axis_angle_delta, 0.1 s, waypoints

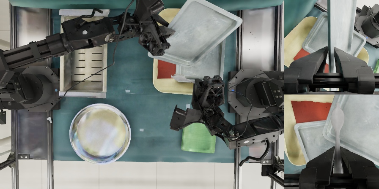R 27 -159 272, 65 26 -72, 75 -6 65, 7. L 187 -80 289, 19 -82 -55, -86 -41 31, 7. Camera 3 -3 859, -2 1 -100, 2 -100 -1

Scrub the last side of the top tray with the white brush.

right position: -12.1 4.3 -9.6; rotation: -0.43 0.43 0.80 62.2; gripper: 0.0
left position: 0.0 0.0 0.1; rotation: -0.12 -0.89 -0.44 0.2; gripper: 0.0
